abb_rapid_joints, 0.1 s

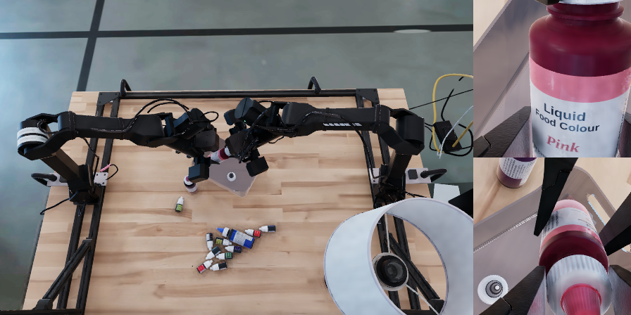R joints -12 104 84 -30 -8 -41, 83 15 165, -1 65 -76, 86 39 33, 27. L joints 16 92 59 -20 9 12, 83 60 116, 1 -61 -80, -100 -1 0, 35. Camera -320 -24 1027, 40 2 -91, 0 -100 -2
T_ROB_R: MoveAbsJ [-12.4,104.1,83.8,-30.3,-8.4,-40.5], vmax, fine, tool0;
T_ROB_R: g_MoveTo 26.9;
T_ROB_L: MoveAbsJ [15.6,92.4,59.0,-19.5,8.9,11.9], vmax, fine, tool0;
T_ROB_L: g_MoveTo 35.2;

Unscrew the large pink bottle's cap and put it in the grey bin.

T_ROB_R: MoveAbsJ [-11.8,103.9,83.5,-30.4,-6.6,-67.8], vmax, fine, tool0;
T_ROB_R: g_MoveTo 0.0;
T_ROB_L: MoveAbsJ [15.4,92.4,59.1,-19.4,9.1,12.0], vmax, fine, tool0;
T_ROB_L: g_MoveTo 0.0;
